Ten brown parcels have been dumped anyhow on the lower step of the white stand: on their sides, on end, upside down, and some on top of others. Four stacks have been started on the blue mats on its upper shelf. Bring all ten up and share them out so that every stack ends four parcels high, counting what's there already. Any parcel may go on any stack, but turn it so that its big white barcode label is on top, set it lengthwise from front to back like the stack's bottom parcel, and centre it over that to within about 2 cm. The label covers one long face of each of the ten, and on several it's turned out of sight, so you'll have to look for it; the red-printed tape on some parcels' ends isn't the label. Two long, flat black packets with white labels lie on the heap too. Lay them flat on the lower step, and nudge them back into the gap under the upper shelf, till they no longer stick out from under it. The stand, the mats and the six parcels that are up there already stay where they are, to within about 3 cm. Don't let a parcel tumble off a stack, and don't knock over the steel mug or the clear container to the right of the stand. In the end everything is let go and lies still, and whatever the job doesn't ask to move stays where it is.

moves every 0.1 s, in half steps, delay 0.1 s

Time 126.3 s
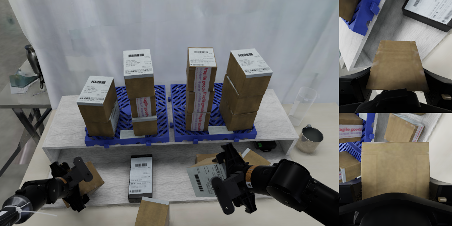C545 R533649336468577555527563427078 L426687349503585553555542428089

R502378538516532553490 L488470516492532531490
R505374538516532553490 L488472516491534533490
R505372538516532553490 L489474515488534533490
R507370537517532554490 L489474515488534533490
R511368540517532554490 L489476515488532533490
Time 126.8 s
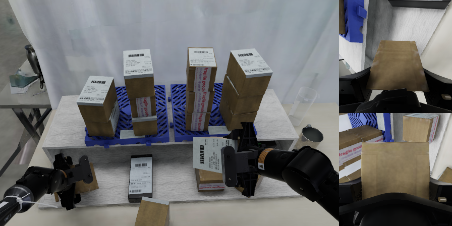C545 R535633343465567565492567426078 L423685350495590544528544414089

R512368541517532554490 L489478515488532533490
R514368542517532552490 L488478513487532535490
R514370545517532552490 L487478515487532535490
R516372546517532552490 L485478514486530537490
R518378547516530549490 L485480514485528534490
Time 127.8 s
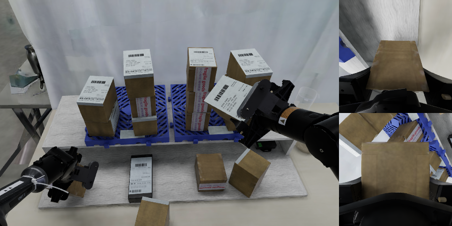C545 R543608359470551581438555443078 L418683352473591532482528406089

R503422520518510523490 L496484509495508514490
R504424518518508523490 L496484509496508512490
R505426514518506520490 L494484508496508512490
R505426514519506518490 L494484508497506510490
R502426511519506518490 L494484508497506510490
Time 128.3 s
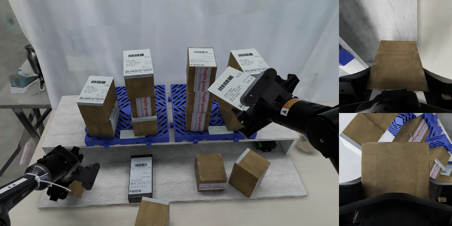C545 R545604363472549583431550447078 L418684353470590530477524406089

R505428511519506518490 L494482508497506510490
R504432508518504516490 L497482508499506509490
R502438504519502514490 L497482508500504507490
R499440502518500513490 L498484506
R497442500518500513490 L498484506
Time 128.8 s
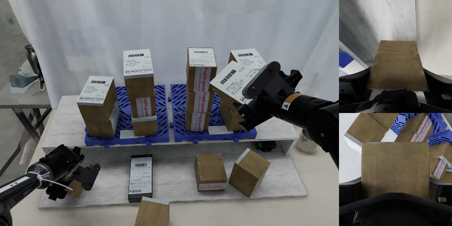C545 R546602365473548584428548449078 L417684353468590530474522406089

R497442500519500511490 L498484506
R498440499519500511490 L498486506
R498448499517500510490 L499490504
R500464497513500507490 L499494502
R500482497505500504490 L500498500
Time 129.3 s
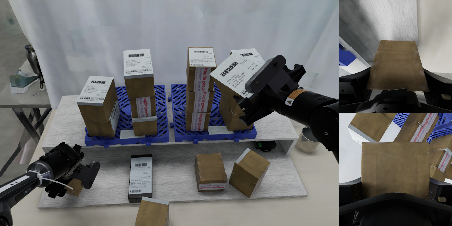C545 R545596366471541587426548453078 L417682354466589530473521406089

R501492496
R502496494
R501500496
hold
hold
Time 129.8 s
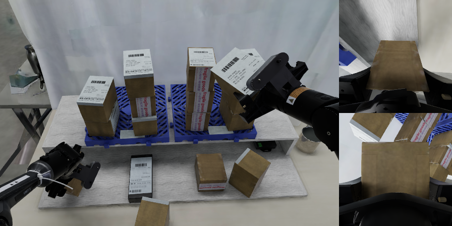C545 R545594365471539587425548453078 L417682354466589530473521406089

hold
hold
hold
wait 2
R510486517501508508490 L497500500496504505490
R518474533500514517490 L493500503492510511490
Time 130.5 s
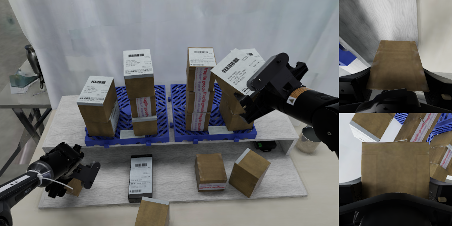C545 R545594365471539587425547454078 L417682354466589530472521406089

R526464556498522526490 L490502503490512517490
R531466574495526531490 L488506503486514519490
R519484558494518523490 L490506503489508515490
R520492564492516521490 L490506503489508515490
R523494571492516524490 L489508502488510516490
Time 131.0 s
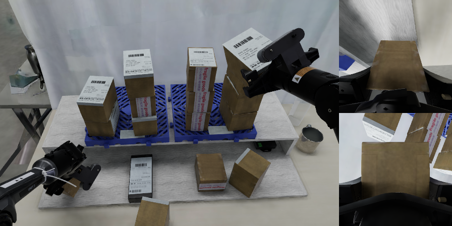C545 R551586375478535591412534466078 L415682355459587528463512408089

R520496561493514520490 L490508500489508515490
R521500567494514523490 L490510500489508515490
R522500575492516524490 L490512500488508516490
R521500567494514523490 L490512500488506513490
R523506571494512523490 L491520499490504510490
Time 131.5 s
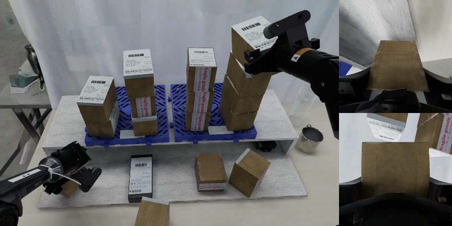C545 R556583389483534592405518476078 L414683355453585525457503410089

R525510578492512524490 L494528498494502508490
R521510570495510521490 L495528496496502505490
R518526567494510518490 L496534495
R516534563495508516490 L497536493
R515532558498506516490 L497536493
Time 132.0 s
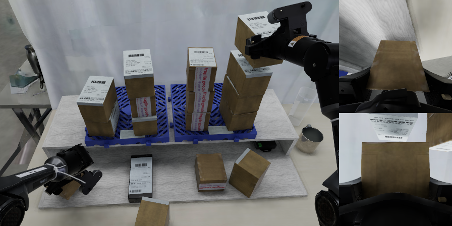C545 R561586402485536592402505483078 L414687356451583525455500411089

R512532545502504511490 L497532493
R505532531503502507490 L497528493
R502536521 L497524493
R501534516 L497522493
R502526511 L496520492
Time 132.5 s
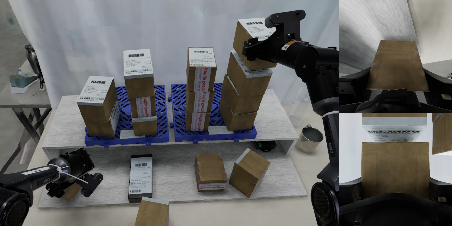C545 R562593408485537592401499485078 L414690356451583526454501411089

R503516507 L496520492
R502510504 L495518489
R502510504 L495518489
R502512504 L495518489
R502510504 L497518490
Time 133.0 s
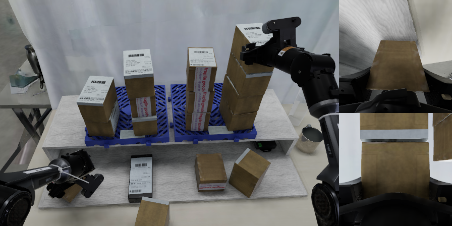C545 R562596409485536592401499485078 L414691356451583526454501411089

R502508501 L496516492
R502508501 L497514490
R502508501 L495512489
R502508501 L495512489
R502508501 L495512489
